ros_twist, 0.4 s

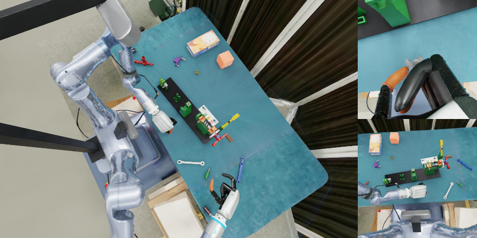R 302 -358 301, 10 100 0, 100 -10 0, 40, tips -39 90 119, -59 124 141, -43 77 79, -57 76 66, -73 78 56. L 253 -22 87, 14 1 -99, -10 -99 -2, 31, tips 14 93 121, 35 125 142, 30 83 80, 44 81 69, 59 84 56. Camera 197 -224 1051, 12 20 -97, 87 -50 0

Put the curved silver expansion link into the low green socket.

right_twist: {linear: {x: 0.000, y: 0.000, z: 0.000}, angular: {x: 0.00, y: 0.00, z: 0.00}}
right_gripper: {position: 0.042}
right_thumb: {thumb_x: 0.000, thumb_y: 0.000, thumb_z: 0.000}
right_index: {index_x: 0.000, index_y: 0.000, index_z: 0.000}
right_middle: {middle_x: 0.000, middle_y: 0.000, middle_z: 0.000}
right_ring: {ring_x: 0.000, ring_y: 0.000, ring_z: 0.000}
right_little: {little_x: 0.000, little_y: 0.000, little_z: 0.000}
left_twist: {linear: {x: 0.037, y: 0.097, z: 0.054}, angular: {x: 0.01, y: -0.32, z: 0.08}}
left_gripper: {position: 0.000}
left_thumb: {thumb_x: 0.000, thumb_y: 0.000, thumb_z: 0.000}
left_index: {index_x: 0.000, index_y: 0.000, index_z: 0.000}
left_middle: {middle_x: 0.000, middle_y: 0.000, middle_z: 0.000}
left_ring: {ring_x: 0.000, ring_y: 0.000, ring_z: 0.000}
left_little: {little_x: 0.000, little_y: 0.000, little_z: 0.000}
